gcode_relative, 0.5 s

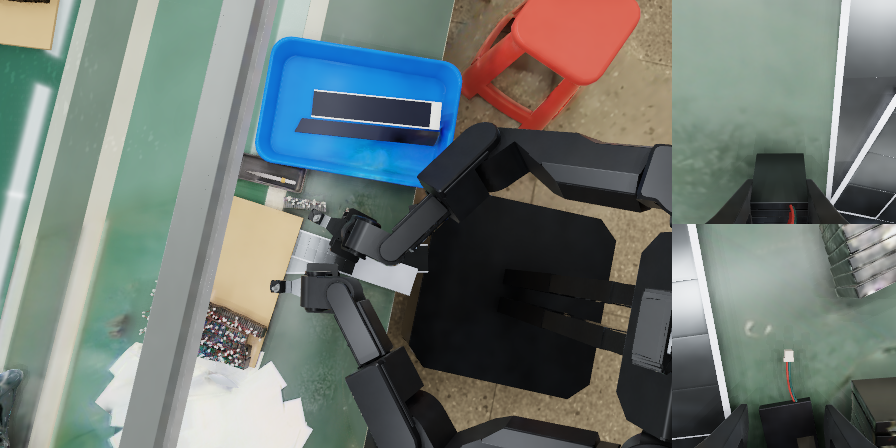R 476 -55 13, 24 -6 -97, -24 -97 0, 36. L 490 68 30, -10 -2 -100, 18 -98 0, 23. Camera 481 -10 1133, 2 -5 -100, -98 -21 0

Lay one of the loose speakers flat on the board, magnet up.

T1 G91 G1 X0.1 Y-0.6 Z1.2 A0.2 B-0.5 C0.2 S18.9
T2 G91 G1 X0.0 Y0.0 Z0.0 A0.0 B0.0 C0.0 S19.5
